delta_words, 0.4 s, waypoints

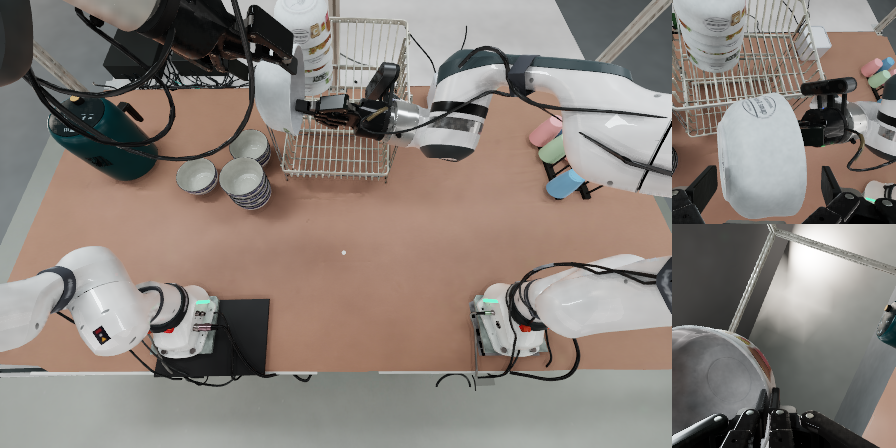R -74 400 401, -97 -23 3, -19 89 41, 7. L -101 282 351, 43 82 38, 89 -33 -30, 89. Camera 936, -1 93 36, 100 2 0

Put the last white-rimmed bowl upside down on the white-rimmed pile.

R right 1 down 1 near 1 tipaway 0 close 7 L left 2 down 8 away 2 tipaway 0 open 1
